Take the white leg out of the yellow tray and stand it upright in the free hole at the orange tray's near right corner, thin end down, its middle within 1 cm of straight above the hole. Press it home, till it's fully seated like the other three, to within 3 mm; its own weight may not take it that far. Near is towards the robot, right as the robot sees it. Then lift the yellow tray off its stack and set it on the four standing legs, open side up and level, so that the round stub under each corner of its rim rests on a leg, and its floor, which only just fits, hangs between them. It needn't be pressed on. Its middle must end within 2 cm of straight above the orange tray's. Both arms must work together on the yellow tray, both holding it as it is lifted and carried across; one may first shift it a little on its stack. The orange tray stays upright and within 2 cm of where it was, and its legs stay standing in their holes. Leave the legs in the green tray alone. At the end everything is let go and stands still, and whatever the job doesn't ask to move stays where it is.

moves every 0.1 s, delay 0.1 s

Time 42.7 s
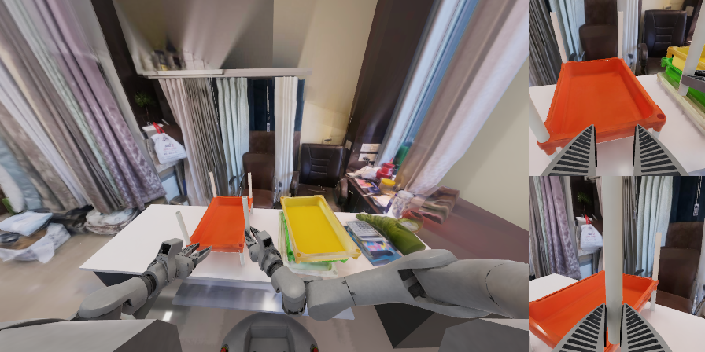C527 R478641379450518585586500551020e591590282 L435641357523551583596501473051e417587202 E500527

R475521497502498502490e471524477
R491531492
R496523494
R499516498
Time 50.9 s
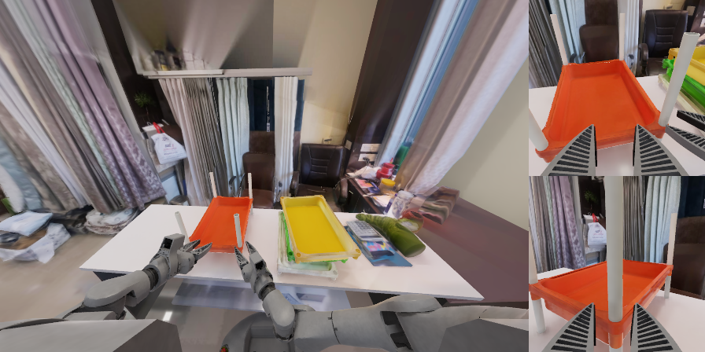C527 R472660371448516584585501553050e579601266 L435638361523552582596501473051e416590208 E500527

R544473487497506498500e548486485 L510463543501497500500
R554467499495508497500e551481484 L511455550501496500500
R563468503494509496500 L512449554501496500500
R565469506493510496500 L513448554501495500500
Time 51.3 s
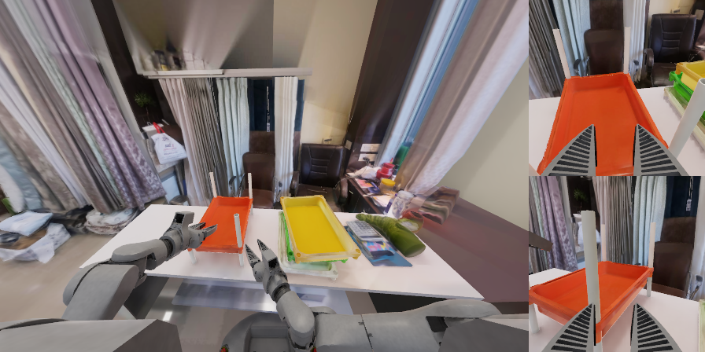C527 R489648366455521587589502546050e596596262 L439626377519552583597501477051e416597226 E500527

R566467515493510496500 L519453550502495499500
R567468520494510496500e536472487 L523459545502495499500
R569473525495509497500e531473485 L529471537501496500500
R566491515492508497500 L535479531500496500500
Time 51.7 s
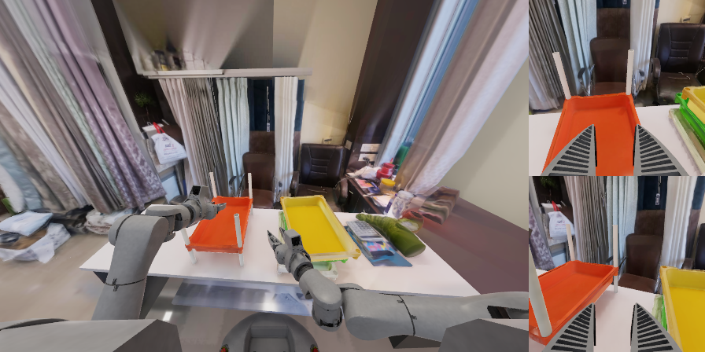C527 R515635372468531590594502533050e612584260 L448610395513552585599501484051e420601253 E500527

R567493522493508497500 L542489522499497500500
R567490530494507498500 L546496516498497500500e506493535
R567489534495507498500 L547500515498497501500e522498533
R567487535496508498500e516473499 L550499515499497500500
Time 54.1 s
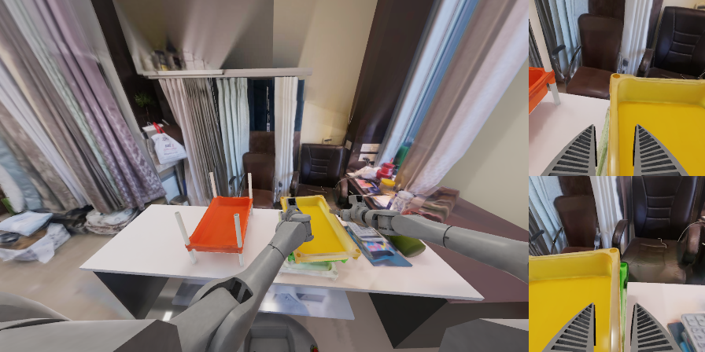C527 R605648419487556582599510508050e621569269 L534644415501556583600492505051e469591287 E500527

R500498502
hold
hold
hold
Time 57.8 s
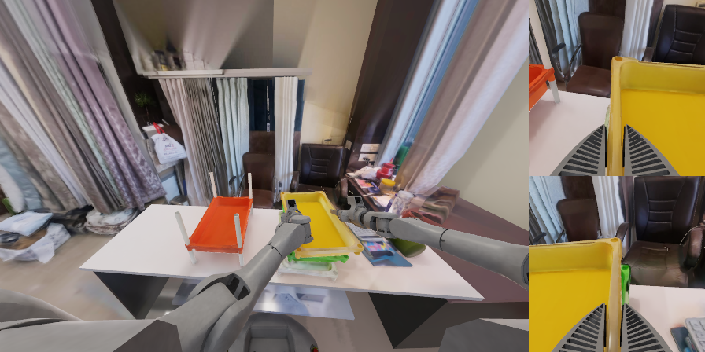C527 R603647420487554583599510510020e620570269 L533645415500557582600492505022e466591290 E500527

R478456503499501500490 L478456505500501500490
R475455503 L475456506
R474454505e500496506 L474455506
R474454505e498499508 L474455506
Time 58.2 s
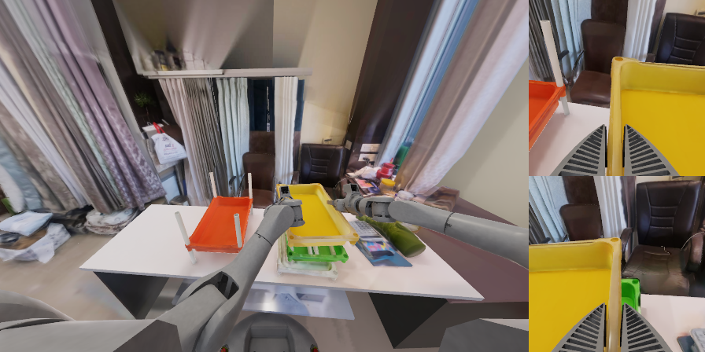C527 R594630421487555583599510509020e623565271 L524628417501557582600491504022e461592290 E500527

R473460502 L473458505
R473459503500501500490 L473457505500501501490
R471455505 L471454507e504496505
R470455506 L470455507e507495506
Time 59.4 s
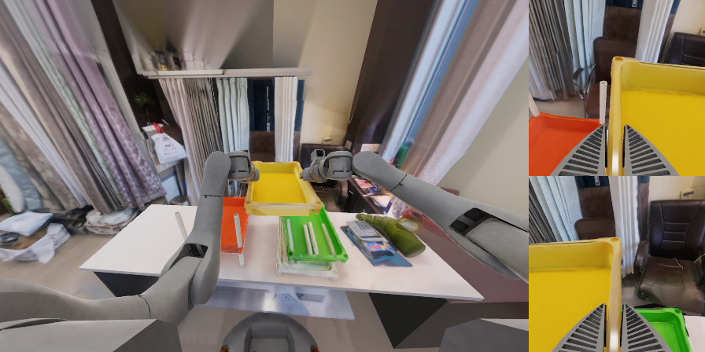C527 R551595427490555583599510505020e605568296 L481592426504558582600491501022e445587298 E500527

R446494508501501500490 L446498511500501501490
R449487510501502501490 L449497511
R453477515503503502490e493419542 L451496511501502500490
R451471519504504501490e477425543 L449495512
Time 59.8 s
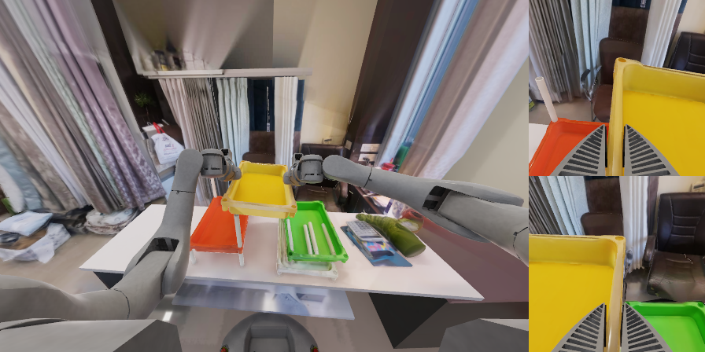C527 R531601427491558581599510504021e599558306 L461592430506558581600492498022e427583299 E500527

R447468521505503501490e462437539 L445496512
R446464521506502501490 L445495512501500500490e449471490
R445473516504501501490 L444500510e448466488
R444483512503501501490 L441503508
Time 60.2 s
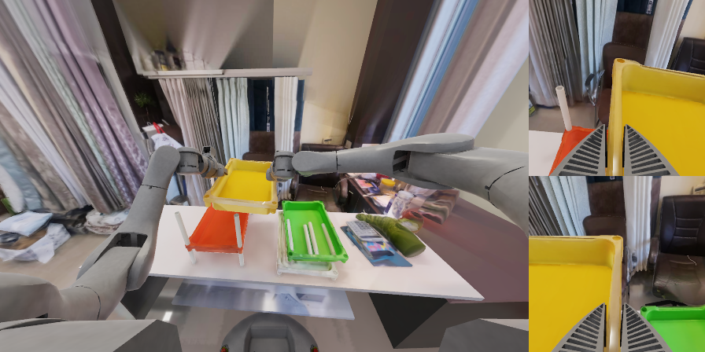C527 R512598431494557582600509501020e587538319 L443590435508556582600491496022e410575296 E500527

R444486510503501501490 L443503508499500501490
R445488509 L444503509
R445489509502501501490 L444502509499501501490e472464491
R445492507e441497500 L444502508e476463493
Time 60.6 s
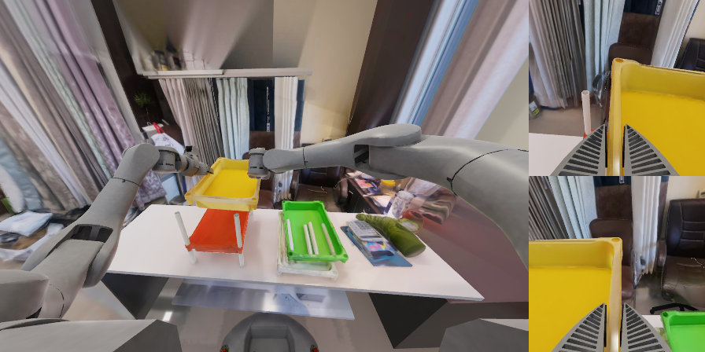C527 R492595435496555583600509499020e567535324 L423590439510557582599491494022e396563292 E500527

R450496505500501501490e446498496 L449502507
R457495505 L456501508
R474502503 L473508505
R487512499 L486516501499500501490
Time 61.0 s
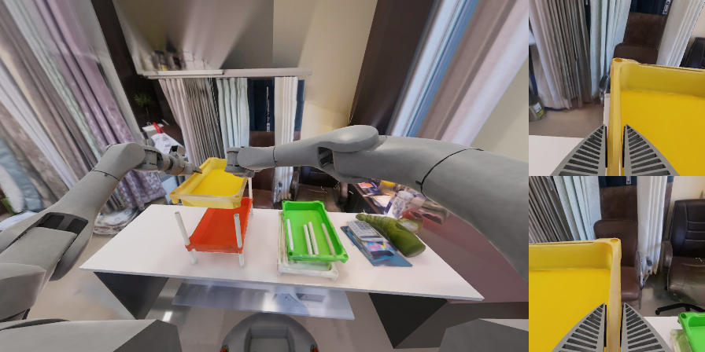C527 R476595438497555583600509497020e548536323 L406591442510557582599491493022e390553290 E500527

R495509499 L495512500
R497502500 L496505499
R498498501 L498502500
R498498501 L498502500
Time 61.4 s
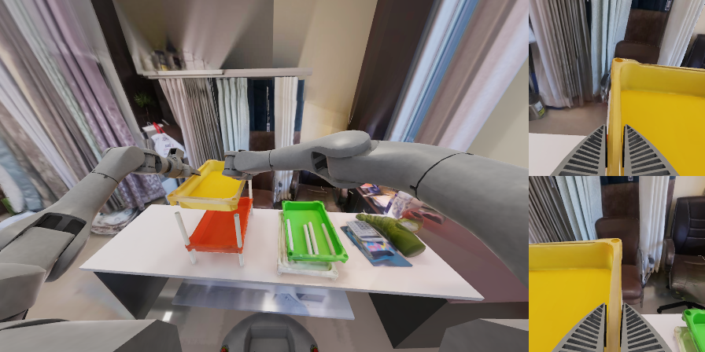C527 R474598437497556583600510498020e545538322 L405594442510557581599492493022e390553290 E500527

R498498501e500495501 L498501500
R499498501e500495501 L498502500
R499496501
R500497501
R500497501
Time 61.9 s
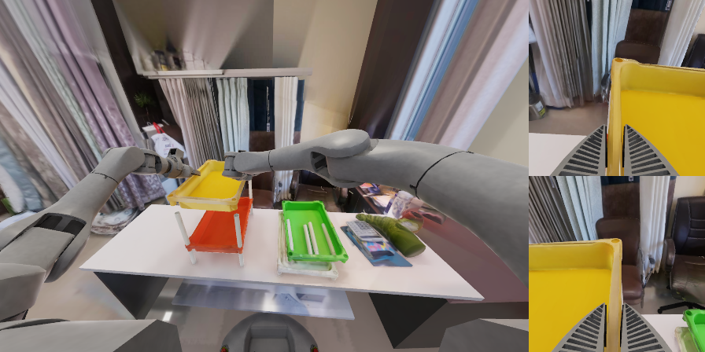C527 R474599438496555583600510498020e545538322 L404595442510557581599492493022e390553290 E500527

R500498501
hold
hold
hold
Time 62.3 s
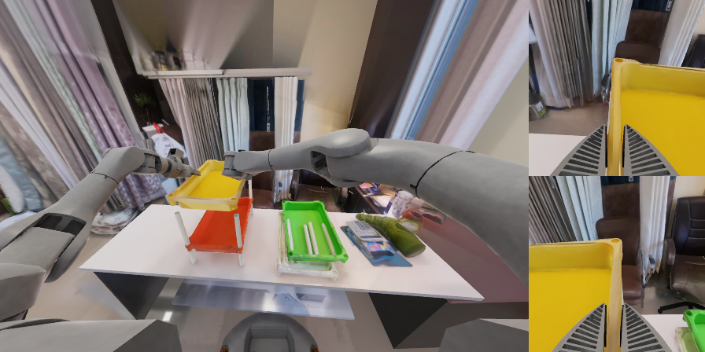C527 R474598438496555583599510498020e545537322 L404595442510557581599492493022e390553290 E500527

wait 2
R500501502 L500504499500499499490
R500503503501499499490 L500508499500498498490
R501509502 L500513499
R501515500 L501515499
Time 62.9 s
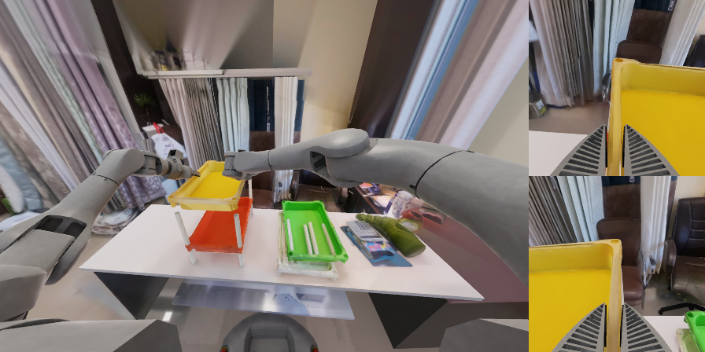C527 R474598438496555584600510499020e545537322 L404597442510557581599491495022e390554290 E500527

R500518500e497503499 L500516499
R501519500e496503498 L501517500
R501513500 L501512502
R501512499 L501510501
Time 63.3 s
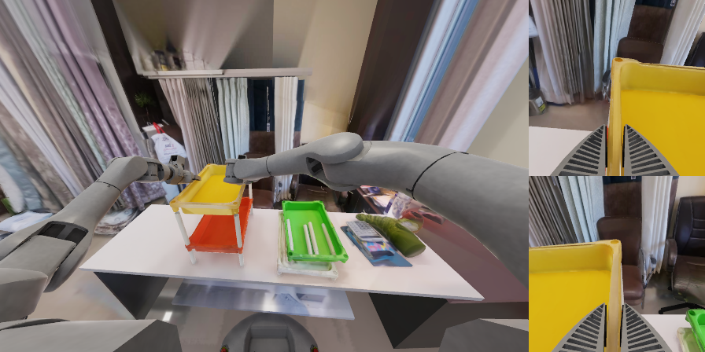C527 R474604439496554584600509499020e544539322 L404603441510557581599490495022e390556289 E500527

R500513498 L500511500
R500512499 L500509500
R500508499 L500505501
R500505499 L500502501
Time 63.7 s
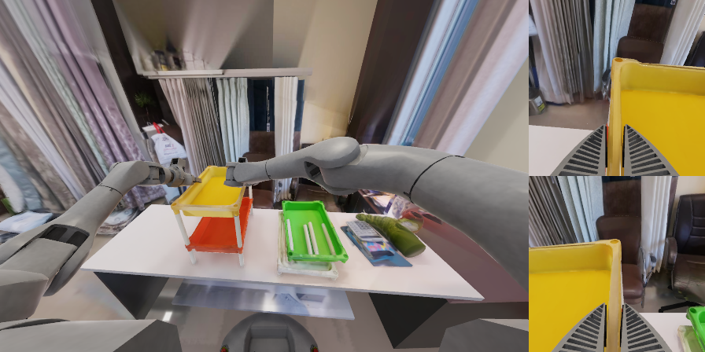C527 R474607439496555584600509499020e543541321 L404606441510557581599490495022e391557288 E500527

R500503499
R500503499
R500503499
R500503499
R500503499
R500503499
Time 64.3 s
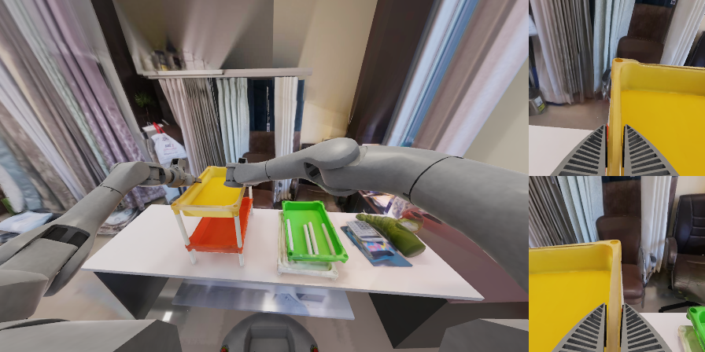C527 R474608439496554584600509499020e543541321 L404606441510557581599490495022e391557288 E500527

R500503499
R501502499
R501502499
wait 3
R500501500499500500533 L500500500500500500530
R500501500499500500533 L500500500500500500530
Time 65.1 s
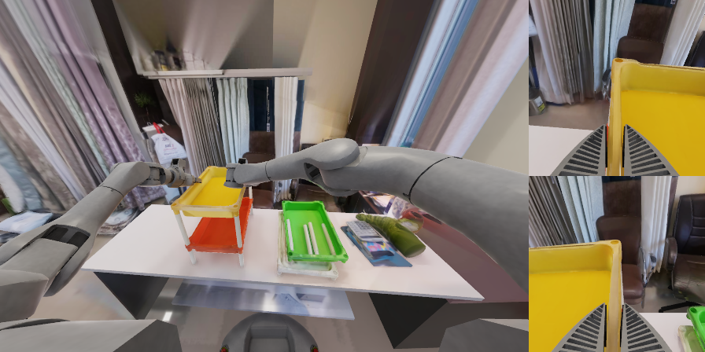C527 R474608439496554584600509499022e543542321 L404607442510557581599490495023e391557289 E500527

R500500500500500500528 L500500500500500500526
R499499500500500500505 L500500500500500500505
hold
hold
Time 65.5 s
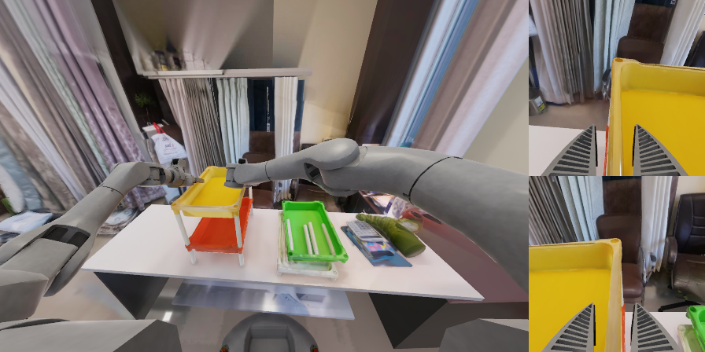C527 R474608438496555584600509499050e543541321 L404607441510557581599490495050e391557288 E500527

hold
R500490495 L500490495
R499481491 L500481491
R500468489 L500471486
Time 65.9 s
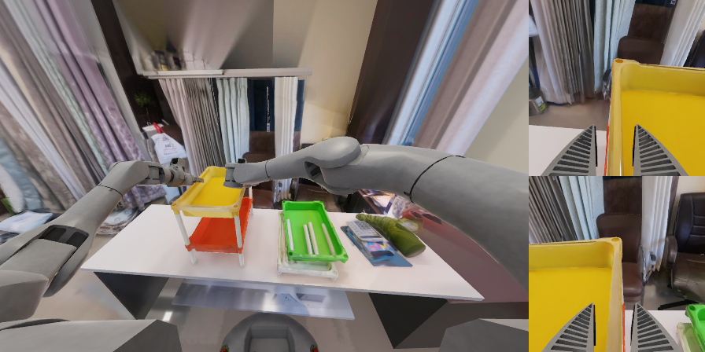C527 R473607436496556583600508499050e544540322 L404604440509557581599491495050e390557288 E500527

R501462487 L500468483
R502462488 L500469483
R502465489e509464504 L501472484
R502472492e505466502 L501478488
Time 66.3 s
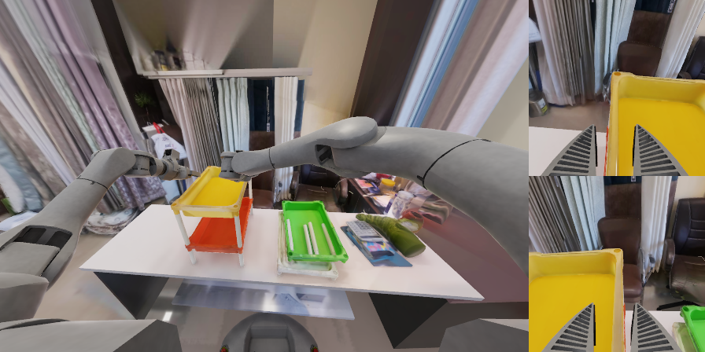C527 R473596430496556583600508499050e548531324 L403592434509557581599490496050e387555284 E500527

R499473497 L501484491
R498485499 L501491495
R501494501 L501496498e497495497
R502497501 L502499499e497495497
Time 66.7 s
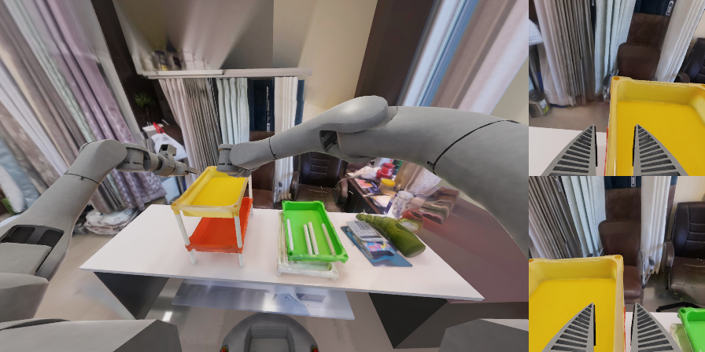C527 R473589428496555583600508500050e549523324 L403587431509558581599491495050e386554282 E500527

R502497501 L500498501
R502497502 L500498501
R501497502 L501498500
R501497501 L501498500
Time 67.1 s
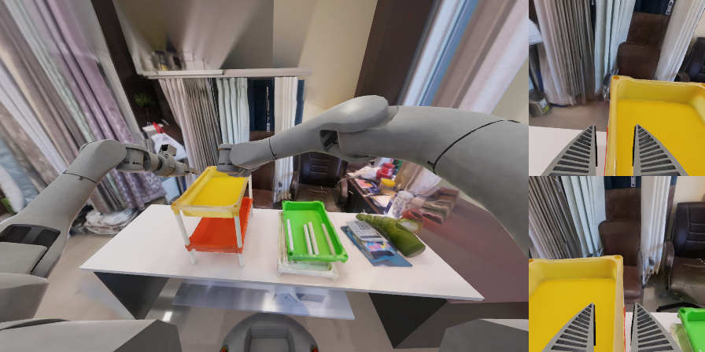C527 R473589428496555583600508499050e549523324 L403587431509558581599491495050e386553282 E500527

R501498501 L501498501
hold
hold
hold
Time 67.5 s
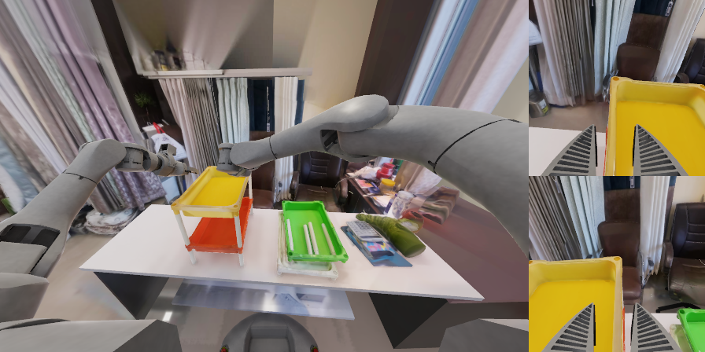C527 R473588428496555583600508499050e549522324 L403587431509557581599490495050e385553282 E500527

hold
hold
hold
hold
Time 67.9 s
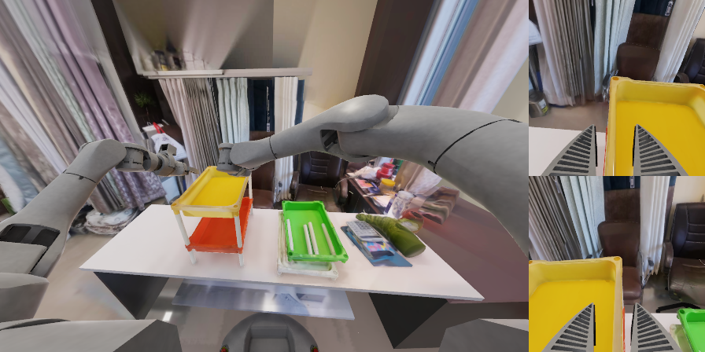C527 R473588428496555583600509499050e549522324 L403587431510557581599490495050e385553282 E500527

hold
hold
hold
hold
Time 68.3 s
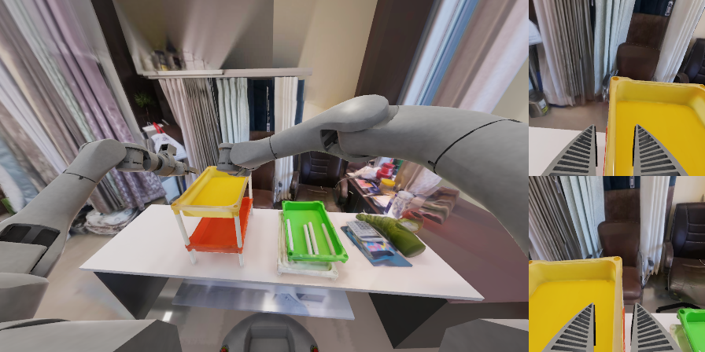C527 R473588428496555583600509499050e549522324 L403587432510557581599490495050e385553282 E500527

hold
hold
hold
hold
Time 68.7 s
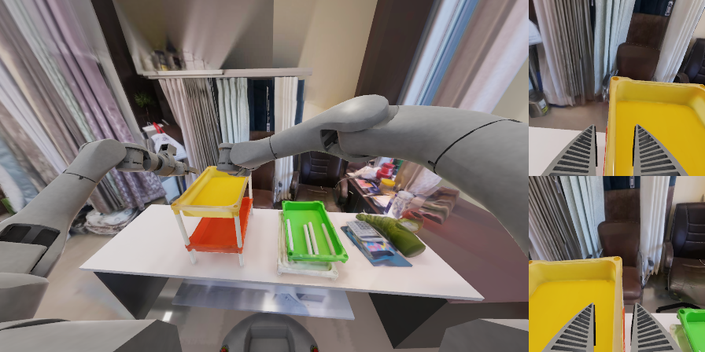C527 R473588428496555583600509499050e549522324 L403587432510557581599490495050e385553282 E500527

done
